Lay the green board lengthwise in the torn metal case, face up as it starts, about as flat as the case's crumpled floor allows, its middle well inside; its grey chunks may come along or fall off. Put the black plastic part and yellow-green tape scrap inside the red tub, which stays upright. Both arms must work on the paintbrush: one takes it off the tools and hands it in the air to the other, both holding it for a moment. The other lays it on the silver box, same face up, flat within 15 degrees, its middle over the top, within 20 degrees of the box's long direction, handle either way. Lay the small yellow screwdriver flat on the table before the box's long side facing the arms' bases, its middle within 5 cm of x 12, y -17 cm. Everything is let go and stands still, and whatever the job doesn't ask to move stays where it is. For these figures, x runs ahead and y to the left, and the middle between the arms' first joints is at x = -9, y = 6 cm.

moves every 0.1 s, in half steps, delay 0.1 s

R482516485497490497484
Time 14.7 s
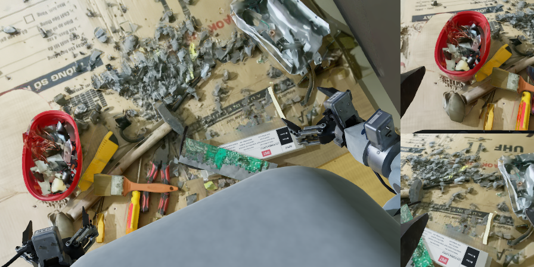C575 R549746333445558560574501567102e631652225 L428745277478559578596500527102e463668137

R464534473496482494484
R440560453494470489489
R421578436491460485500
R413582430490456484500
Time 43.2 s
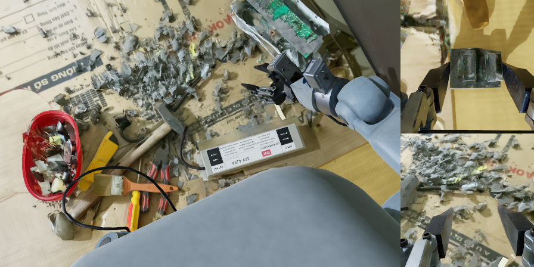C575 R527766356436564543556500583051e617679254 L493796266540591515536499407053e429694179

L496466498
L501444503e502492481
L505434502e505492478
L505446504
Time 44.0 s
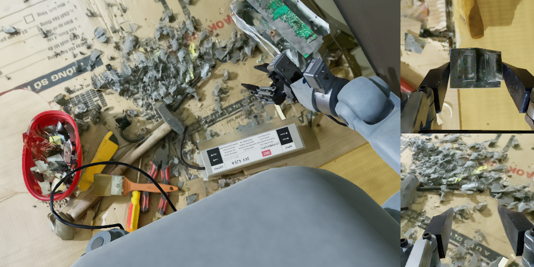C575 R527766356436564543556500583051e617679254 L493783266539591515536500407053e428692175

L504496500
L504498500
L504498500
L504498500
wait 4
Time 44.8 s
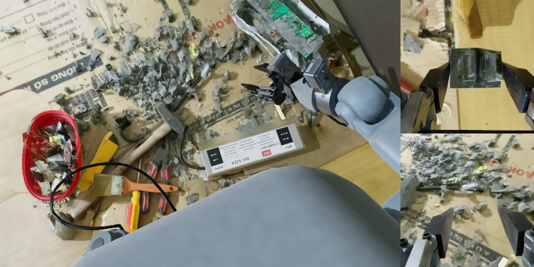C575 R527766356436564543556500583051e617679254 L493783266540591515536499407053e428692175

hold
L477494512
L454488523500504500490
L413482546501506503490
L390478560501506503490e459496537
L372478570503506503490e455494541
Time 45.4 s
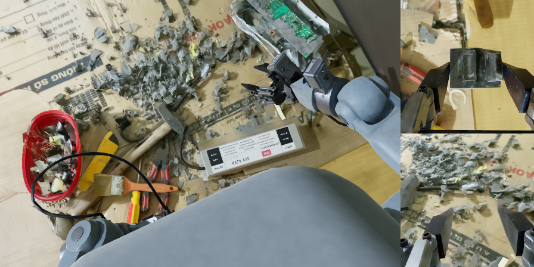C575 R527766356436564543556500583051e617679254 L484780271541590512532498405053e424691179

L372476570501506503490
L368476570500506504490
L368474570501506503490
L368474568501504503490
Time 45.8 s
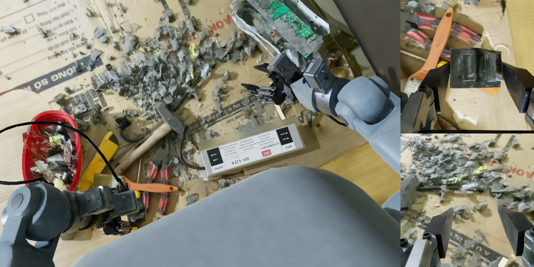C575 R527766356436564543556500583051e617679254 L460775284542590510527499404053e414690188

L367476567500504504490
L369474566501506503490e436464570
L369474566501506503490e434456573
L374480560500504504490
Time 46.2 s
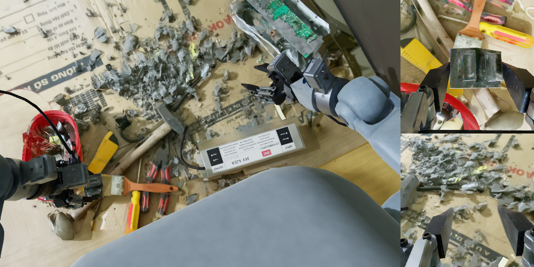C575 R527766356436564543556500583051e617679254 L437769296543590509521499402053e405685200

L393480553498504504490
L421498539e469470554
L443512534500500500490e475472546
L463542510
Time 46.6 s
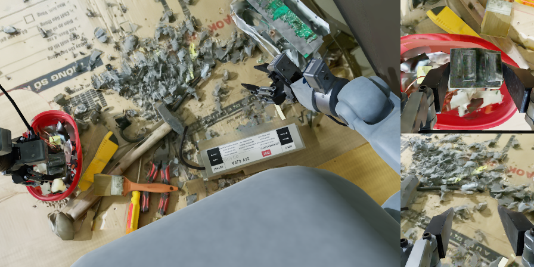C575 R527766356436564543556500583051e617679254 L419766306542590508518500402053e398680212

L479558504
L496552498
L495538498e498494514
L493518501499500502517e489488510
